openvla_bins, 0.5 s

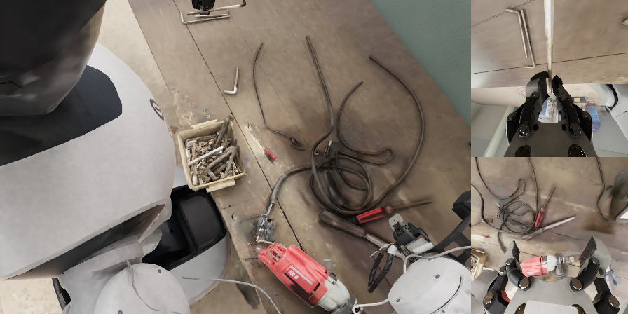R 331 155 536, 44 -7 90, 65 72 -26, 120. L -89 -411 841, -14 23 96, 20 96 -20, 7. Camera 775, 0 -33 -94

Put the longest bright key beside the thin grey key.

128 128 128 128 128 128 255 128 110 174 132 132 138 0
